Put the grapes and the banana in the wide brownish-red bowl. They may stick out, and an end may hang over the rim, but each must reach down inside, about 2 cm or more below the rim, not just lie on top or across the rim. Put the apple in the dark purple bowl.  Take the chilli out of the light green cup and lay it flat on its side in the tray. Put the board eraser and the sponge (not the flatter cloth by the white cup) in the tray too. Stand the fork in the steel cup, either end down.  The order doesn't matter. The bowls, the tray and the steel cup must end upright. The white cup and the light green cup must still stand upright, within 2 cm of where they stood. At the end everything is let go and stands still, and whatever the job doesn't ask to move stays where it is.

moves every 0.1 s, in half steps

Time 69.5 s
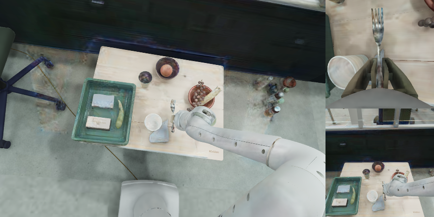C572 R543736305474592527593532484009e585598239

R448440569480524531492
R435428580466534538492
R425418598461538541492
R425422596456536540492
R423424596456534538492
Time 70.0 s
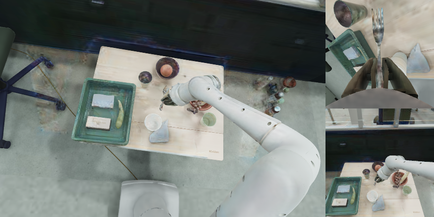C572 R526716325449586508568546442009e587608249

R421424596454532534492
R419424594450532532492
R417426595447528531492
R419428592447526529492
R424450588449522524492
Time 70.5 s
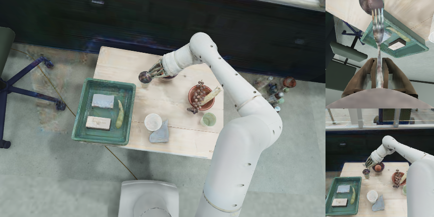C572 R508694349426566488535522409009e577623272

R431470581452518520492
R447520563463512514492
R463558547475506509492
R485598526484502504492
R498622514
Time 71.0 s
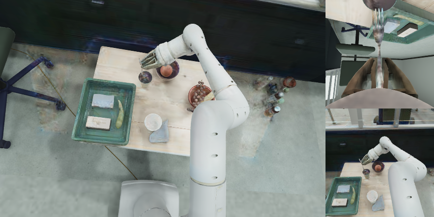C572 R500704362419554479526501403009e567644288

R505614505
R505596505
R505568505e503554510
R502552504e503544506
R502536504
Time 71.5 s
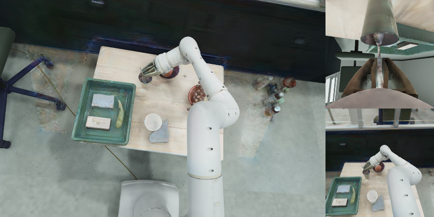C572 R501724363419554478526500403009e567658292

R502532504
R500518504
R498504504
R498498504
R498498502
R498498502
R498498502
R498498502
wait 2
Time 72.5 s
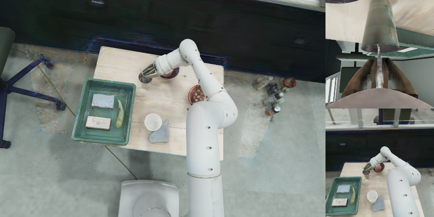C572 R502728363419554479526501403009e567661292

hold
R498498500500500502526
R498498500500500500526
R500500500498500500518
hold
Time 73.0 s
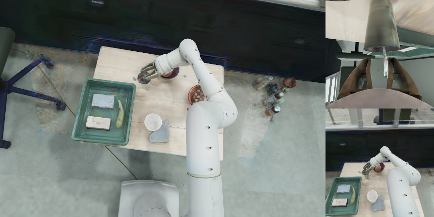C572 R502727363418554479526501403033e567661292

hold
hold
hold
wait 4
R517488504
R531474508
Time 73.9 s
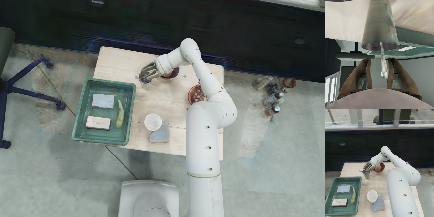C572 R503726363418554478526500404033e567661292

R553460508
R571452503
R578450478
R577452454
R561462456
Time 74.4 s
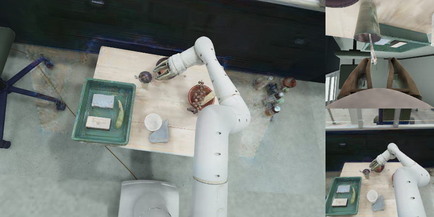C572 R519716358419554477526499404033e575654287

R545472470
R520486483
R509492495
R502496500
R502496502
R502496502
R502496500
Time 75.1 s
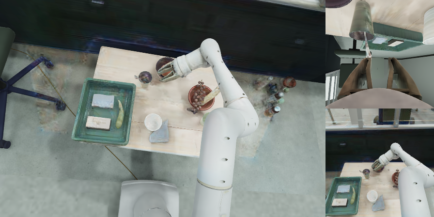C572 R522714355418554478526500403033e579650283

hold
hold
hold
hold
hold
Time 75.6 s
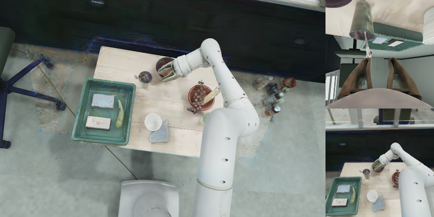C572 R523713355418554478526500403033e580650283

hold
hold
hold
hold
hold
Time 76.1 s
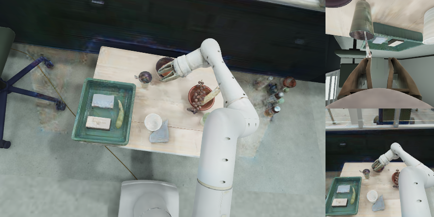C572 R523713355418554478526500403033e580650283

hold
hold
hold
hold
hold
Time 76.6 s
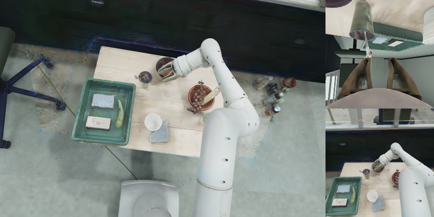C572 R523713355418554478526500403033e580650283

done
